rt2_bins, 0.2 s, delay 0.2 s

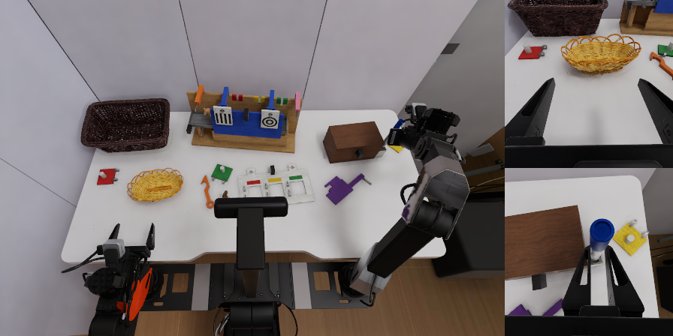R 423 -477 152, 77 -3 -64, -5 -100 -1, 15. L 129 334 96, 99 2 -14, 2 -100 1, 94. Camera -113 -1 855, 50 -1 -87, -1 -100 0

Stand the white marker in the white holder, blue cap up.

0 128 128 115 128 128 128 255 128 128 128 128 128 128 0
